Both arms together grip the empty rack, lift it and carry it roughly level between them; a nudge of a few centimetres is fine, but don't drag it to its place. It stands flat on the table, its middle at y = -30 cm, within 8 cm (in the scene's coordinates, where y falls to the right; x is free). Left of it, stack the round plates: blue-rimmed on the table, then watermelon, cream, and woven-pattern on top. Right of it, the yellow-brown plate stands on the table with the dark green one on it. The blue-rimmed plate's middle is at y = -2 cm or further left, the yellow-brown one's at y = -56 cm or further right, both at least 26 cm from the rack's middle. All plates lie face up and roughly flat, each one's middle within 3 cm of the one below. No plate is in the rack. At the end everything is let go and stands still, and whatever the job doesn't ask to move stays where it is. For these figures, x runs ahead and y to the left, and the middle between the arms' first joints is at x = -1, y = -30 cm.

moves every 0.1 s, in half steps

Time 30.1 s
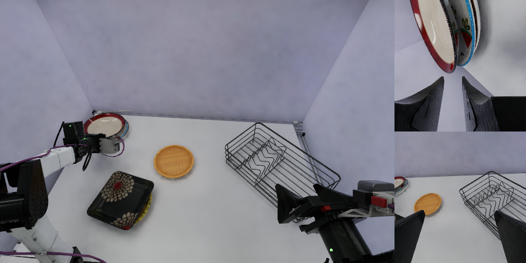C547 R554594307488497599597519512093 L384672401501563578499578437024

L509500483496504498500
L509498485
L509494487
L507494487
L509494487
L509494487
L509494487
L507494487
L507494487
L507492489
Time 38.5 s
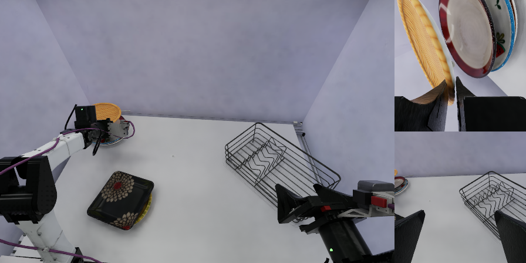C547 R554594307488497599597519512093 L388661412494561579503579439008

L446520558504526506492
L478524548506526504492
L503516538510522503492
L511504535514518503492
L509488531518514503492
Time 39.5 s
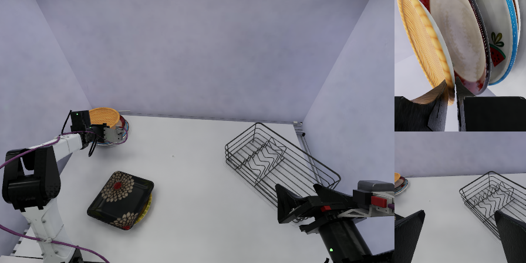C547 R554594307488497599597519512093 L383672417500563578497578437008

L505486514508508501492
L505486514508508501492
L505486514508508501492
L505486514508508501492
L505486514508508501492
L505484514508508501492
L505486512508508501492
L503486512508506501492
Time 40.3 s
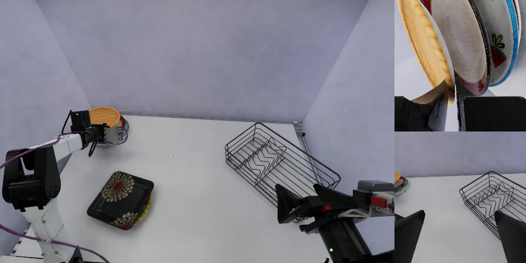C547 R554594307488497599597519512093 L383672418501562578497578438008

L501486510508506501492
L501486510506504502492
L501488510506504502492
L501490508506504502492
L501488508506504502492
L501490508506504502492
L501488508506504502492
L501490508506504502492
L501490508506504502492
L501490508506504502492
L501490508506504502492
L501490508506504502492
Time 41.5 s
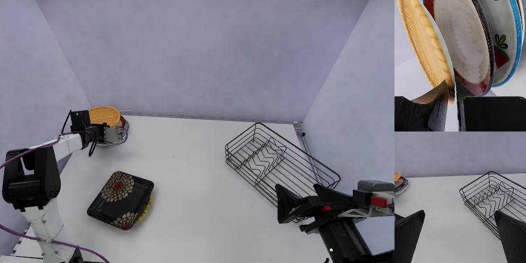C547 R554594307488497599597519512093 L383672418501561579496579439008

L500492506504504502492
L500494504
hold
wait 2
R507508511496506496500 L502510496
R514514523489510491500 L503522492496500498492
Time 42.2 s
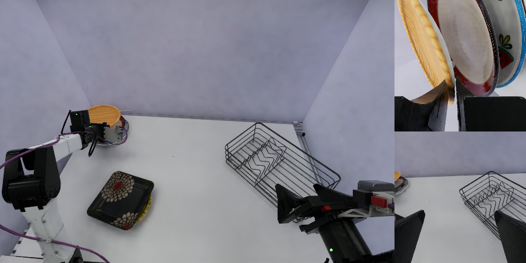C547 R554594307489497599598519512093 L383671419502560580495580440008

R534534551476522480489 L505534486494500498492
R552554576464532471489 L505538484492500497492
R586580601445538460480 L505534486494500496492
R579596612430520457487 L505528488
R577604612420500458479 L504514496498500498514
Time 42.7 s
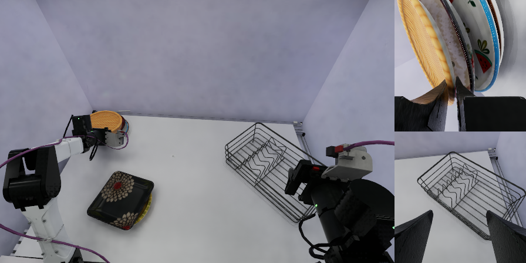C547 R568607325516527595599500484069 L384677416503563577495577437008

R605608606416502457487 L502500502500498498513
R630608592418492456479 L502490498500498500512
R635604582420480458487 L501486490
R629606582425456462481 L500478472
R621600581429438464489 L500466454
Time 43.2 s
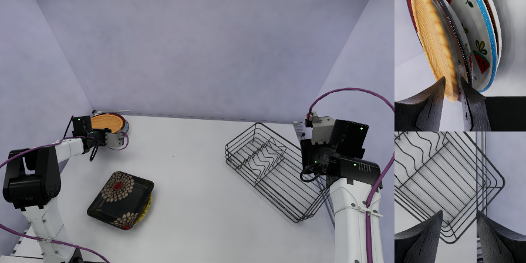C547 R593631346523570568596472496041 L384678415503563577495577437020

R615598585437420467487 L515452435499496490500
R611602587443410470494 L528432428503492484500
R594596577456412477495 L563434433503484464500
R580586568465416483500 L596448440504478448500
R552564546477432488500 L641474453500472422500
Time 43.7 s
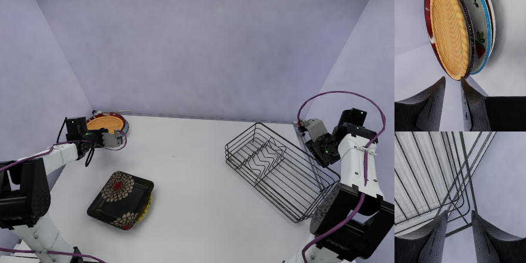C547 R616653364508587549582466546031 L391668405506559581509580441020

R533542533485448493500 L675494460496468404500
R511524513492466497500 L688502465491462392506
R500508504496478500500 L688496467489456385506
R496502496498488502500 L686490463484454381506
R495500492498492504500 L685484459480452379500
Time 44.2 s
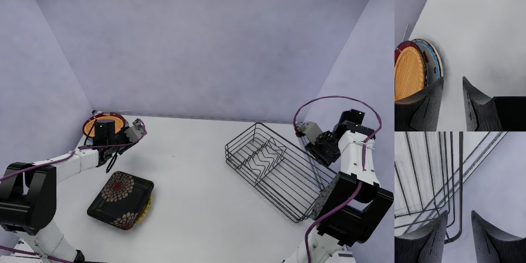C547 R619658368504589546571465561031 L427671399527554579560555442026

R495500492498496504500 L685482453474452378500
R495500492498498506500 L687480449470454378500
R495500492498498506500 L688476445464456376500
R495500492498498506500 L690476443458458377500
R495500490 L690476441450460378500
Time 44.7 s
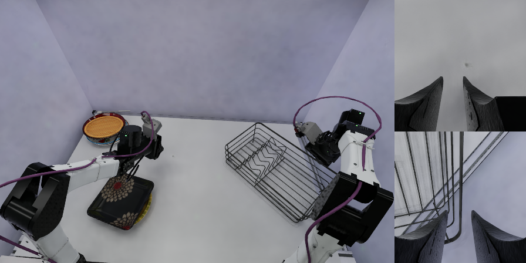C547 R619658369504589546570465562031 L465668389547544577587491452026

R495500490 L690480439444464378500
R495500490 L689488435434468381500
R495500490 L689486433430472381500
R495500490 L689476433426476383500
R497500490 L690462439428478383500
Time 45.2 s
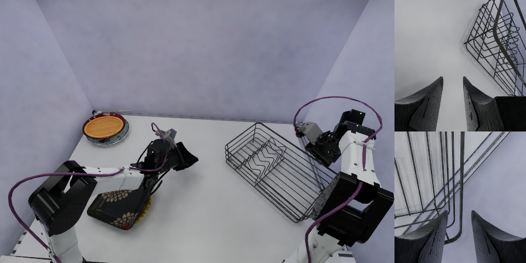C547 R619658368502589546570466562031 L501670373565536567563425479026

R497500492 L675450454435480393500
R498498496 L662438469444482402500
L626438490458484421500
L597442504467486438500
L557454515481486459500
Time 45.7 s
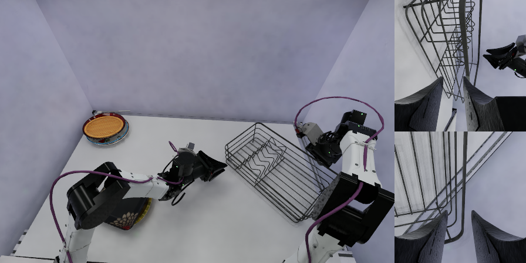C547 R619658368501589546571467563031 L528667365576524560524403509026

L534462521488488473500
L518470519495490484500
L513476515497492490500
L511480511500492494500
L511482511500492496500
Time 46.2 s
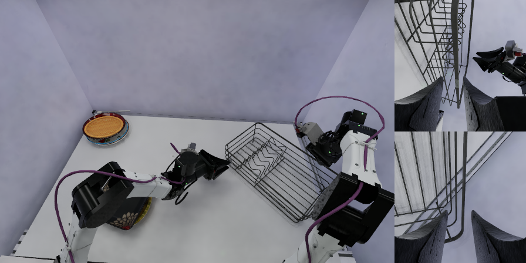C547 R618658367501589546571467563031 L530665366576521561516402513026

L511484511502494496500
L511484511502494496500
L511484509502494496500
L511484509500494496500
L509482509500494496500
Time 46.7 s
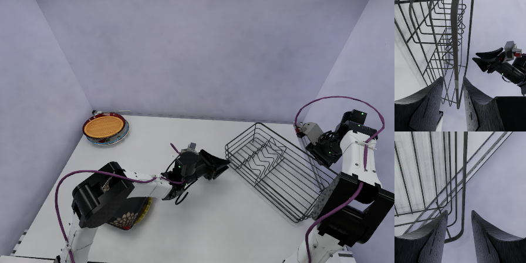C547 R618658367501589546571467563031 L530665367576521561516402513026

L509484509502494498500
L509484509502494498500
L509484509502494498500
L509484509502494498500
L509484509502494498500
R505502508502502498500 L515490513500494500500
R509502515504504496500 L519498517498494500500
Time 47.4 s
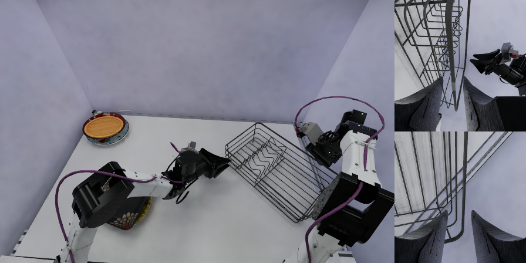C547 R618658367501589545571467563031 L531663368575518563514402512026

R512514523504506496500 L530506528496492502500
R515522533502506494500 L537520533494492504500
R511540531500506494500 L543526533492492505500
R504554528498506496500 L540526529492494505500
R504552524498506496500 L536526523492496505500
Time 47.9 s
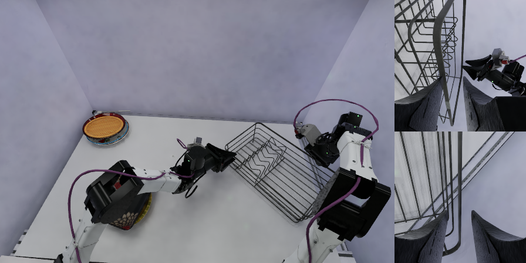C547 R620664371501589545571468562031 L538663375573517566512401512026

R498550522500506496500 L534524521494498506500
R500542520500504496500 L528522518494498506500
R499534516500506496500 L523520512494500506500
R503516514502502498500 L510522501494502504500
R505502510504500498500 L502522494496504504500
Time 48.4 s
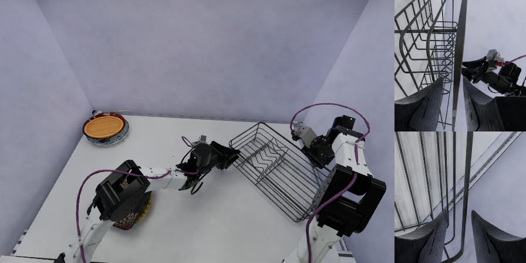C547 R620670373501590544572468562031 L542664379573517566512402512026

R502500506 L499520492496504504500
R501498508 L499518492
R497498508 L501518488496504504500
R497496510 L501518488496504504500
R497498510 L501518488496504504500
R497496510 L501518488496504504500
R497496510 L501518488496504504500
R495498508 L501518490
R497498508 L499518492
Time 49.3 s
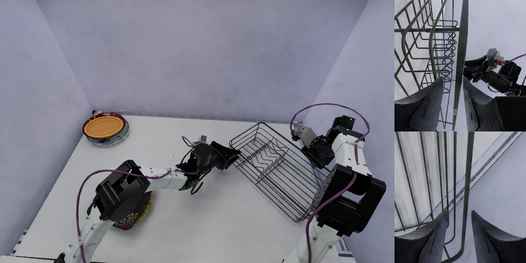C547 R620670373501590544572468562031 L542664379574518565512402512027

R497498510 L498518494
R497496508 L498518494
R495498508 L496518496
R497496508 L498516496
R497498508 L498510498
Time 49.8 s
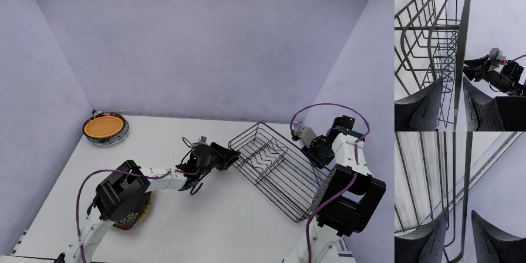C547 R620670373501590544572468562031 L542666378574519565513402513027

R497496508 L500506498
R495498510 L498506500
R497498508 L498506500
R497496508 L498506500
R497498508 L498506500
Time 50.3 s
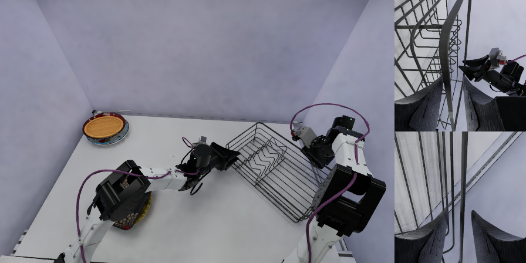C547 R620670373501590544572468562031 L542666378574519565513402513027

R497498508 L500506498
R497498508 L500506498
R497498508 L500504498
R497498510
R497498508
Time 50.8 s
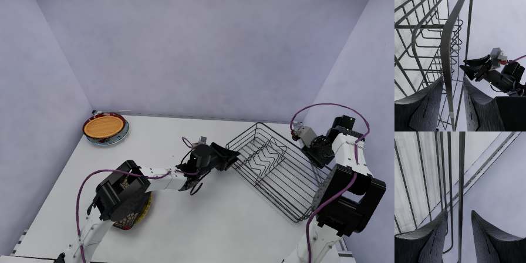C547 R621670374502589545571467562031 L542666378574519565514402514027

R496498504
hold
hold
hold
hold
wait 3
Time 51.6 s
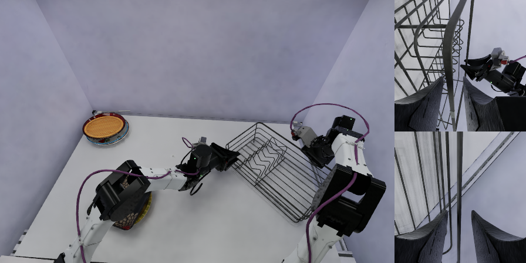C547 R621670374502589545571467562031 L542667378574520565514402514027

hold
hold
R498496500
R498496500
R500496500500500500469 L500500500502500500473
R500494500500500500469 L500498500502500500473
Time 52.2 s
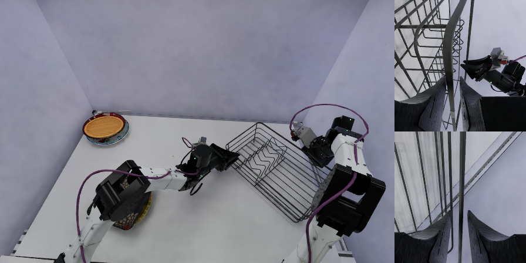C547 R621670374502589545571467562012 L541667378574520565515402514013

R500494500500500500480 L500500502502500500483
R498496498 L500498502500500498492
R498496498 L500498502500500498492
R498496498 L500498500500500496492
R500488500502500500496 L502484502502500494492
R502480504504500498496 L504468502505500490492
R505458510508500495496 L506426504511500481492
R507436515513500493496 L508386505516500473492
R509404517515500493496 L506344504518500470492
R510372519517500491496 L504304504519500466492
R507362517515500491496 L504288504520500468492
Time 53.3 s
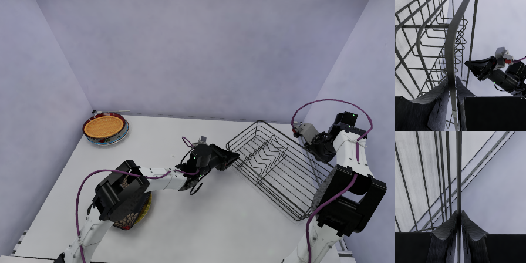C547 R621663375503588547571465561004 L541664378574519565514402513009

R507372513515500493496 L502280504520500470492
R509410507511500493496 L502306502520500472492
R508444503510500495496 L502336500518500472492
R506466506508500495496 L504356500516502473492
R508470505508500495496 L502360500516500473492
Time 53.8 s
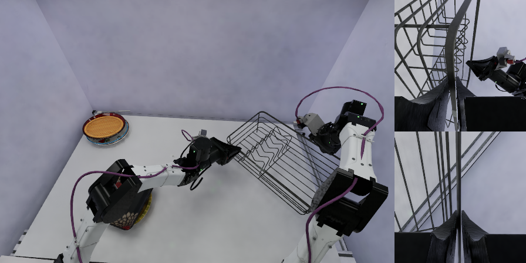C547 R621653376504587549570462561004 L542656378574517565513401511009

R506470506508500495496 L502360502516500473492
R508470505508500495496 L504360500516500473492
R508470505508500495496 L502360502516500473492
R508470505508500495496 L502360502516500473492
R506470506508500495496 L502360502516500473492
R506470506508500495496 L502360502516500473492
R506470506508500495496 L502360502516500473492
R507470507508500495496 L502364502516500473492
R506470506508500495496 L502370500516500473492
R504474506506500496496 L502378500516502471492
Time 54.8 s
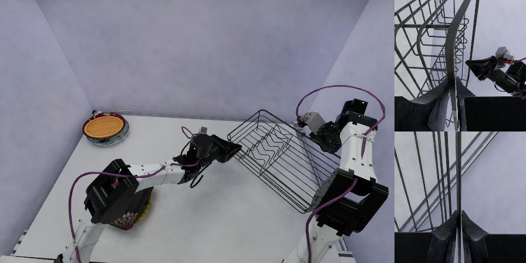C547 R621652377504586551570461560005 L542651378574517566514402510009

R504482504 L502394500514502473492
R504484502 L504410500512500473492
R506486500 L504422500510500475492
R506490498 L504426500510500475492
R506490498 L502426502510500475492
R504490498 L502426502510500475492
R504490500 L502426502510500475492
R504490500 L502426502510500475492
R504490500 L502426502510500475492
R504490498 L502428500510500475492
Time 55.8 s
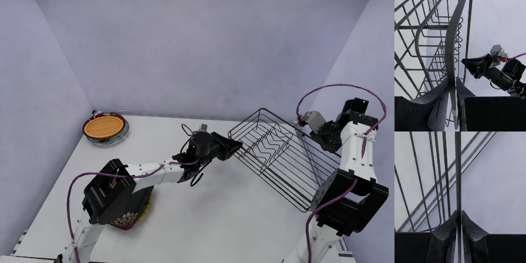C547 R621651377504586552570460560005 L542648378574515565513401508009

R504490498 L502430500510500475492
R504492498 L502432500508500477492
R504492498 L502438502508500477492
R504492498 L500444502506500479492
R502494498 L500446502506500479491
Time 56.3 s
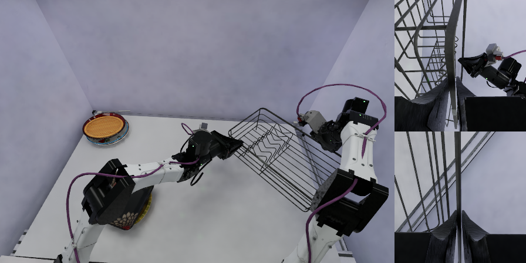C547 R621650377505585552570460560005 L542645378575513565511401507009

R502494498 L500448502507500481491
R502494498 L502450500507500481491
R502494498 L502450500507500481491
R502494498 L502452500507500481491
R502496498 L502450500507500481491
R502496496 L502452500507500481491
R502496498 L502452500507500481491
R502496498 L500452502507500481491
R502496498 L500452502507500481491
R502496498 L500452502507498481491
R502496498 L502452500507500481491
R500500500 L500500500500500500491
L500500500
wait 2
R490496499 L488494503
R478490500 L476490506500502500491
R450484500500504502496 L449486510
R420478500500506502496 L423484514502506500491
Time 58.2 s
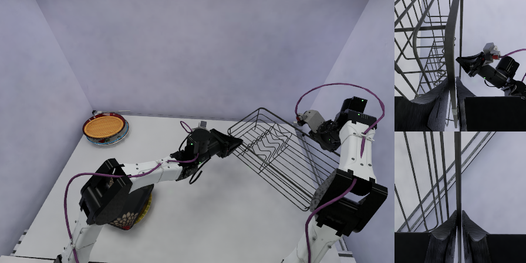C547 R619650377505586552570460560005 L540642378575512564510401507009

R380474500502510504496 L383492521502510502492
R354474502502512504495 L360504527500512504492
R338482503502514504495 L344520533500512506491
R332488505502516504495 L340534533500512506492
R332500501502518506495 L342550529500514506491
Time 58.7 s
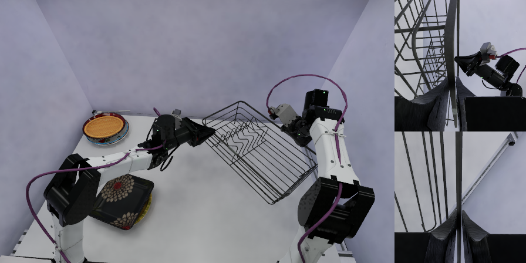C547 R591645379507585553572459556005 L512635385579511560510401504009

R333508495499518508495 L346562526497516508491
R333510493499520508495 L347570524495516508492
R333508491499520508495 L347574522493516511492
R333512489496518506495 L349586518489516511492
R332518487496518506495 L351598516485516513492
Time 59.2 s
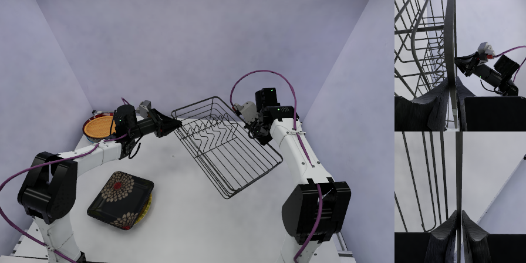C547 R559645380510584554578460549005 L481633393584507554509400499009

R347534490494518506495 L365620513481516514492
R357558493491516507495 L377644512479514514492
R387584495488514505495 L406672509475512514492
R415600495488514501495 L432698505471512514492
R451606492488512497495 L464714503469510513492
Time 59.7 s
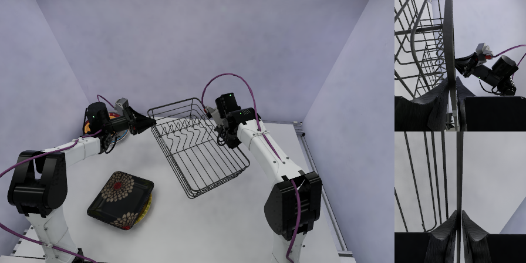C547 R535652379509585552582464545005 L458638397586507550510401497009

R475608494490508497495 L484718497469506513492
R488596495490506497495 L495708492469502513492
R492588495490502495495 L497702486467500515492
R493574493490502495495 L497690484467498515492
R493568491490500495495 L495686482465498515492
